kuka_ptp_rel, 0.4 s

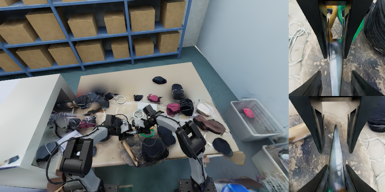R joints 32 119 84 -34 -41 -59, 332 53 75, -11 70 -70, 99 15 -1, 23. L joints -9 102 53 -19 51 62, 326 96 70, 12 -81 -57, -99 -15 1, 40. Camera -42 3 895, 65 -1 -76, -5 -100 -3

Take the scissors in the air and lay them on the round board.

R: PTP_REL {A1 -0.13, A2 -0.30, A3 -0.10, A4 -0.06, A5 0.11, A6 -0.21}
R: GRIP(0.0)
L: PTP_REL {A1 0.06, A2 -0.25, A3 -0.15, A4 -0.08, A5 0.01, A6 0.07}
L: GRIP(39.9)
